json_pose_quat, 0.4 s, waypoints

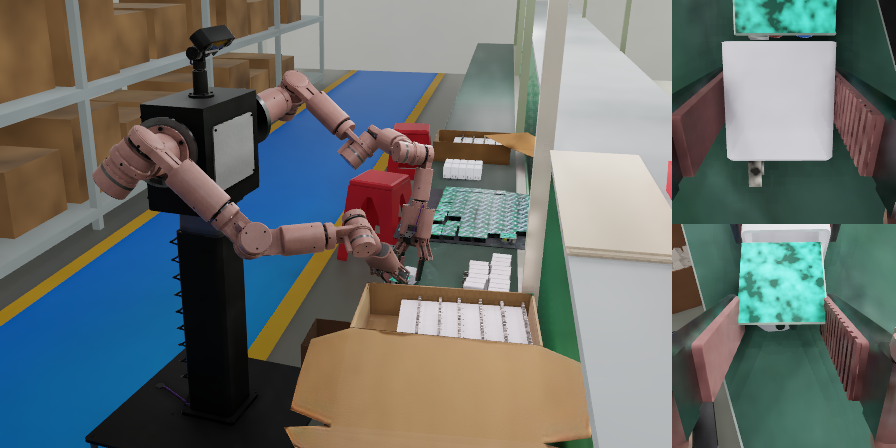R 477 51 24, 15 65 -74, 98 -22 0, 40. L 494 119 19, -5 -26 -97, -98 21 -1, 48. Camera 933 -1681 839, -32 88 -34, 94 34 0
{"right": {"position": [0.477, 0.051, 0.024], "rotation": [0.224, -0.728, -0.584, -0.281], "gripper": 0.040}, "left": {"position": [0.494, 0.119, 0.019], "rotation": [0.099, 0.622, -0.772, 0.087], "gripper": 0.048}}

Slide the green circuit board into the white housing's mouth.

{"right": {"position": [0.478, 0.054, 0.026], "rotation": [0.224, -0.727, -0.585, -0.281], "gripper": 0.033}, "left": {"position": [0.493, 0.117, 0.020], "rotation": [0.100, 0.623, -0.770, 0.088], "gripper": 0.037}}
